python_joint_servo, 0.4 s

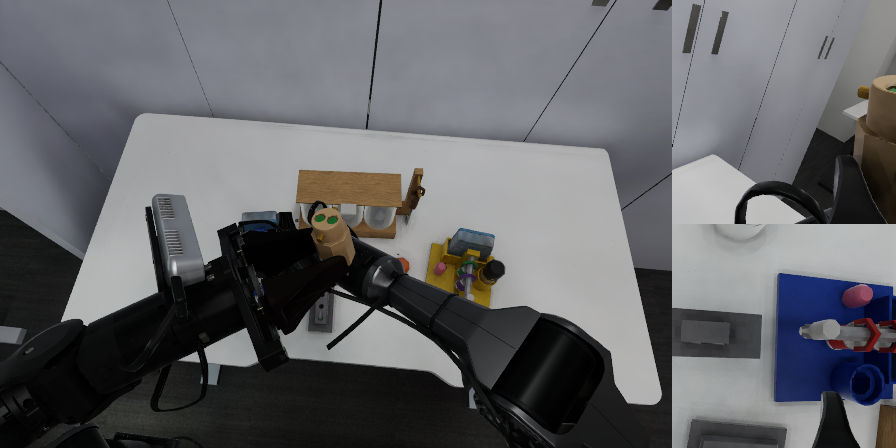R joints 54 129 -96 8 34 -57, 307 149 203, 20 44 -87, 93 18 30, 49. L joints -39 52 -36 52 -24 -68, 212 45 522, 52 -86 4, -81 -47 35, 30. Camera 83 24 858, 42 4 -91, 9 -100 0
right.servo_j([0.947, 2.245, -1.683, 0.144, 0.585, -0.995])
right.gripper.move(0.049)
left.servo_j([-0.680, 0.913, -0.631, 0.914, -0.418, -1.189])
left.gripper.move(0.030)

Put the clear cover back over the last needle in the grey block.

right.servo_j([1.021, 2.386, -1.769, 0.304, 0.793, -0.912])
left.servo_j([-0.688, 0.909, -0.643, 0.962, -0.387, -1.054])
left.gripper.move(0.000)
